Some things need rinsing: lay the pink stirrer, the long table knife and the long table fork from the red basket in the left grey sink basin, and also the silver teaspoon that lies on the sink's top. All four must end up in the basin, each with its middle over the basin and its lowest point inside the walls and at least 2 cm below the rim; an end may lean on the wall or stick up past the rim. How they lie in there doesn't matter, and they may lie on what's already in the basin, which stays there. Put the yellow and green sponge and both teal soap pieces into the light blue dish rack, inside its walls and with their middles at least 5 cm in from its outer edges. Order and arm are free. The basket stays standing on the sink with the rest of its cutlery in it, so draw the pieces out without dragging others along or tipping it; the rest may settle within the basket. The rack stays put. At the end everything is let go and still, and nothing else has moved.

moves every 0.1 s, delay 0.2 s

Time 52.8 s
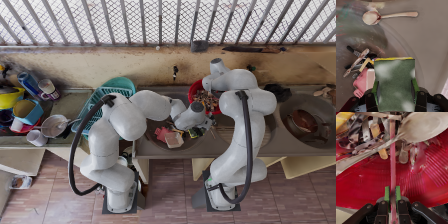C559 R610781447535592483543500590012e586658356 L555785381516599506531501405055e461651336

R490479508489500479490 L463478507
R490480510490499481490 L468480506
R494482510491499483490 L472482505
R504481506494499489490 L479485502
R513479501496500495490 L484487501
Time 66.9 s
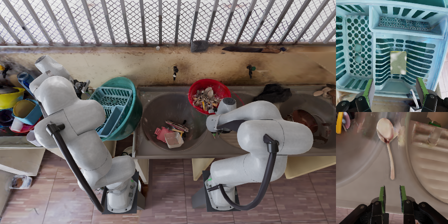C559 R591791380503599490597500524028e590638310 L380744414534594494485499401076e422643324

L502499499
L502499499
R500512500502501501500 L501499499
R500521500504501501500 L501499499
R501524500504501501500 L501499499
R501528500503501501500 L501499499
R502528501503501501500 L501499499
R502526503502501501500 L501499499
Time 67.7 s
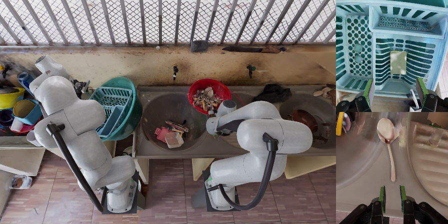C559 R590794379502600493597500524028e590638311 L380744414534594494485499401076e422643324

R502523503 L501499499
R502520503 L501499499
R502518504501501501500 L501499499
R502517505
R502517505
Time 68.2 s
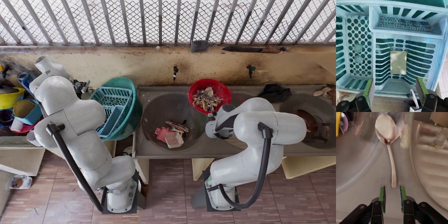C559 R590800379501600495597500524028e589640319 L380744414534594494485499401076e422643324

R502517504
R501514504
R501512504
R501509505
R501508506
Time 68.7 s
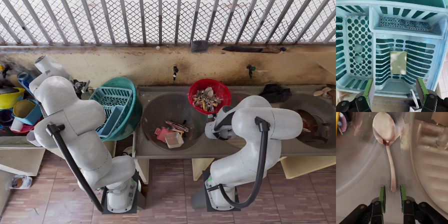C559 R591803378501600496597500524028e589641324 L380743414534594494485499401076e422643323

R501507506
R501507506
R500507505
R500506505
R499504504
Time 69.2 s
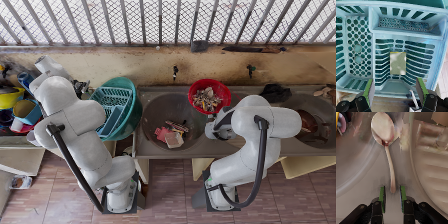C559 R591804379501600496597500524028e589641325 L380744413534594494485499401076e422643323

R499501502
R498499501
R499498500
R499497499
R500498499
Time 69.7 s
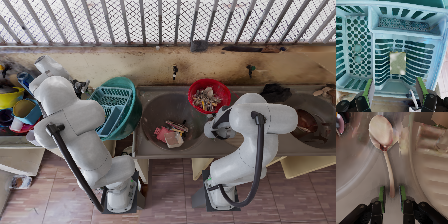C559 R591806380501600496597500524028e588642329 L380744413534594494485499401076e422643323

R500498499
R500498499
R500498499
R500498499
R500498499
R500497499501501500472
R500497499501501500472
R499497499501500500473
R499498498500500500487
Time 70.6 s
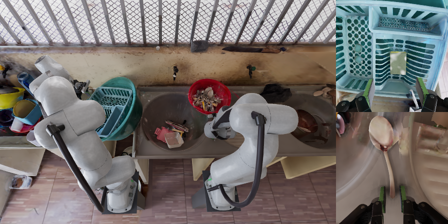C559 R591806380501600496597500524020e588642329 L380744413534594494485499401076e422643323

R499499497500500500492
R499499497500500500492
R499487498499500500492
R499474500
R496462503497500499492
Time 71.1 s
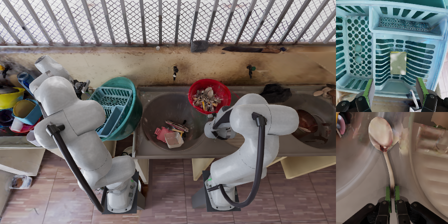C559 R591805380501600497597500524009e588641326 L380744413534594494485499401076e422643323

R494453506496500499492
R494455507496500499492
R495462509497500498492
R499476508498500498492
R501488506498500497492
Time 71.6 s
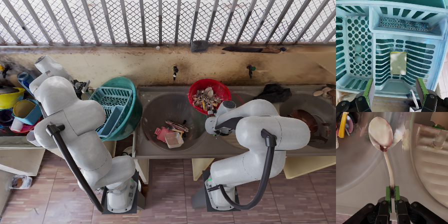C559 R588793381500600494597502523009e590639313 L380744413534594494485499401076e422643323

R503497505497500497492
R504500504497500497492
R504501504497499497492
R504500505497499497492
R503500505498500498492
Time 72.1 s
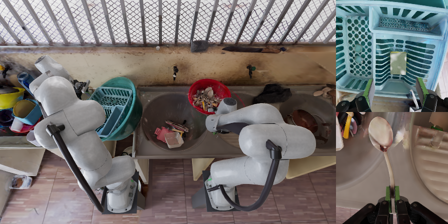C559 R588789381499600494597502523009e591638306 L380744413534594494485499401076e422643323

R503501505
R503503503
R503504501
R503504500
R502502500
